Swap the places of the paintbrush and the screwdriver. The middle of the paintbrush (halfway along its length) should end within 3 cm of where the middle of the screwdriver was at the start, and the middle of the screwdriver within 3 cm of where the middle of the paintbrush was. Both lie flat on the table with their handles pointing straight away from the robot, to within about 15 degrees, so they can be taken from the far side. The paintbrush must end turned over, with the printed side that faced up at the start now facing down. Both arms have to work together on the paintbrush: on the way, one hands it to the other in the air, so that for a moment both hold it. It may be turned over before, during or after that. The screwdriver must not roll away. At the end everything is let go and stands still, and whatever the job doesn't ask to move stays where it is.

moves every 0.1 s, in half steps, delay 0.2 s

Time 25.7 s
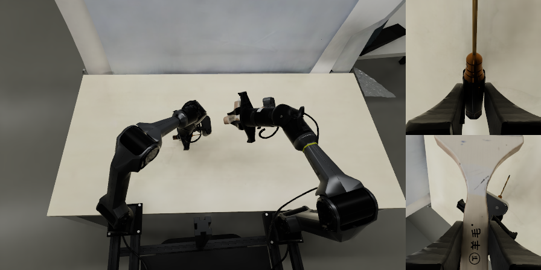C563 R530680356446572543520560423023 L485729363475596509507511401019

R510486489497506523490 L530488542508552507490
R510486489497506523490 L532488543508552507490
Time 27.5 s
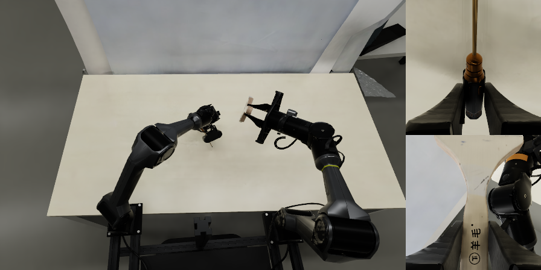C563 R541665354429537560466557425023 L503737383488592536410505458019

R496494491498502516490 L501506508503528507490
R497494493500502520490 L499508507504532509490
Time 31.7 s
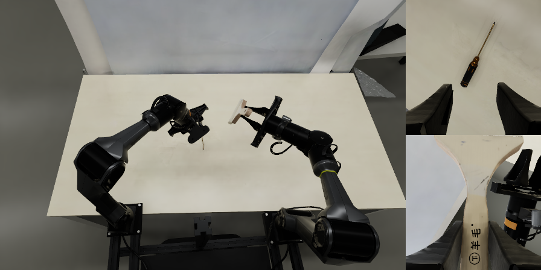C563 R536663351423524559458550424023 L498701359531592523423539449044

R448502466500480500490 L501434445488484468500
R448500462500478500490 L501432443487484466500
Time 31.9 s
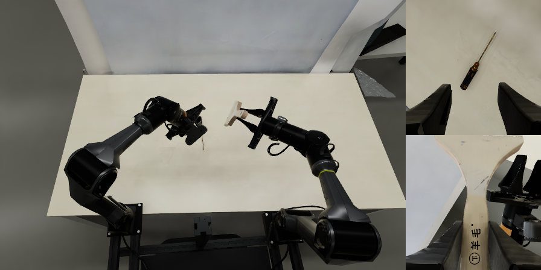C563 R532663348420524555462550422023 L497697355537590522428543445047

R447500460500478500490 L499428439486482464500
R451500463500480500490 L499434444488484468500
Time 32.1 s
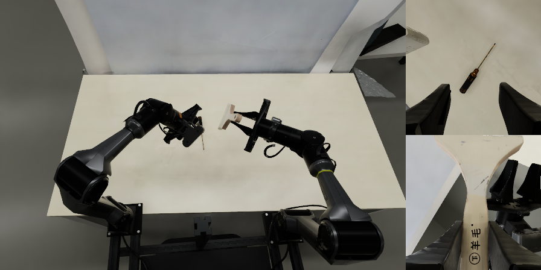C563 R528664346417524550466549420023 L497693350543588520434546440048

R451500458500478500490 L500430441487484466500
R449500455500478500490 L500428436486484464500
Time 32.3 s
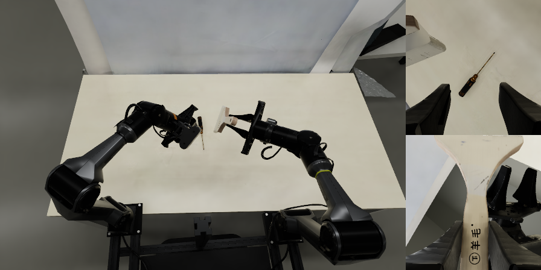C563 R524664342414524544471549418023 L496688346549585520441549436048

R455500459500480500490 L501434443487486466500
R456500456500480500490 L500432441487486466500
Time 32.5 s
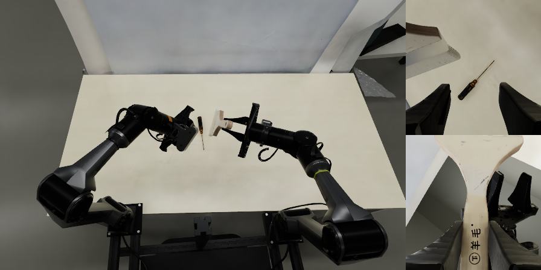C563 R520664339411524539476549416023 L495684341555582519447551432048

R455500452500478500490 L498428437486484464500
R460500454500480500490 L499434444487486466500
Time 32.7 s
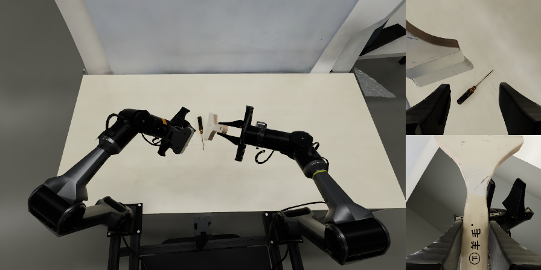C563 R516664336409524534481549415023 L494680337560577519454553429048

R463500457500482500490 L499434444487486466500
R469500459500484500490 L500436445487488466500
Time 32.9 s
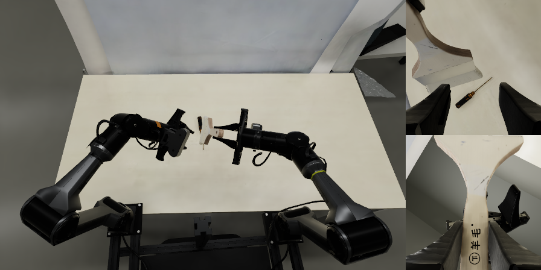C563 R512664332407524528486549414023 L494676332566573519462554425048

R472500462500484500490 L499440448488488468500
R479500472502488499490 L501450458491492475500
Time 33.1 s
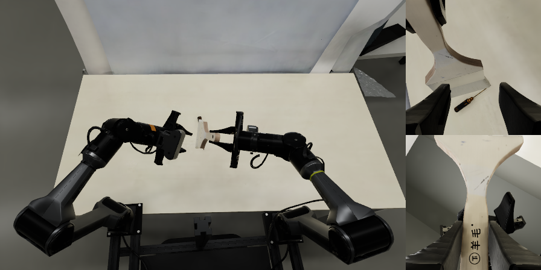C563 R510664328406524523491548413023 L493672328570568520469554422048

R482498475502490499490 L502456464491492475500
R484498479502492499490 L501458469491492475500
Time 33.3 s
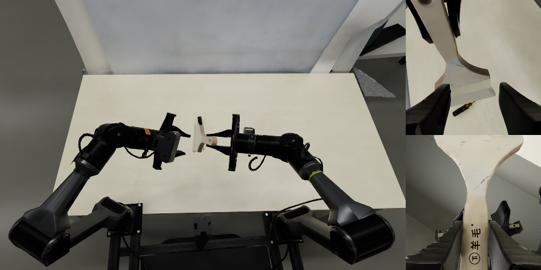C563 R508664326405524520494548413023 L492668325574564520475554420048

R487498482502492499490 L503460472491492475500
R489498485502494499490 L504462474493492479500
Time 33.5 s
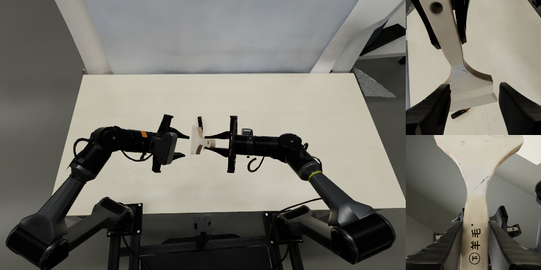C563 R506664324405524517497548412023 L492666323577561521480554418048

R490498487 L503466477494494481500
R492498486502496499490 L504470480494494483500
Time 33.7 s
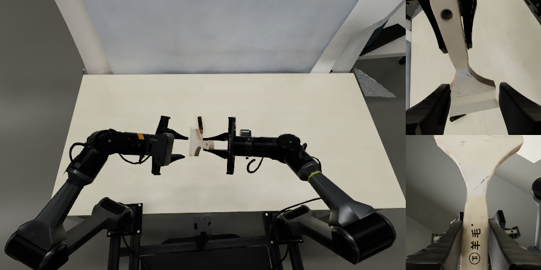C563 R505664323404524515498548412023 L492665321579557522484553417048

R492498488502496499490 L504468480492492477505
R492498488 L504468480490490472505
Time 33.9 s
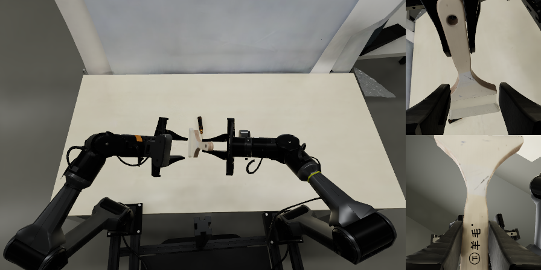C563 R505664322404524514499548412023 L491664320580555522488552416048

R493498490502496499490 L503468483492490473500
R495498494 L504470489495492480500
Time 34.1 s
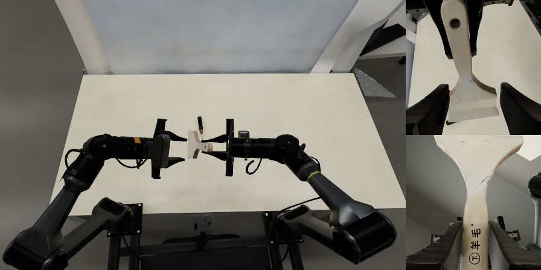C563 R504664321404524513500548412023 L491663318582552523491551414052

R498498496 L506472493499496487500
R498498496 L505476498500498491500
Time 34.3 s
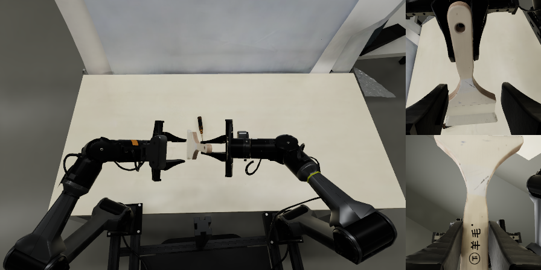C563 R504665320404524512501548412023 L491662317584548523496548413053

R498498496 L504476498500498491500
R498498495 L504476498502498490500
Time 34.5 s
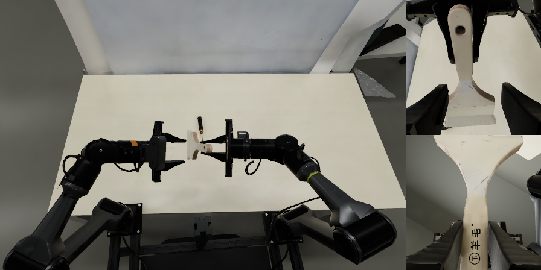C563 R504665320404524512501548412023 L491662317585548523497548412053

R498498496 L505478498503498492500
L503482497502500495500
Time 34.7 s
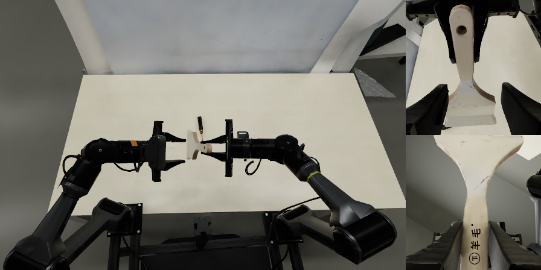C563 R504665320404524512501548412023 L491662317585547524498548412053

L502486499
L502488499
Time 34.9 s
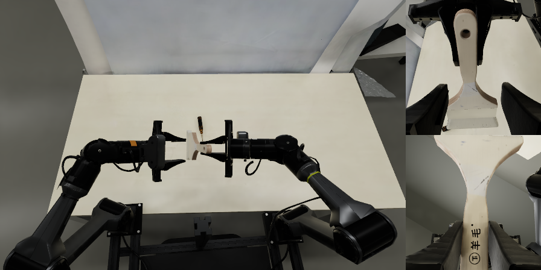C563 R503665320404525512502548412023 L492661317586546524499548412053

L501492497
L501496497
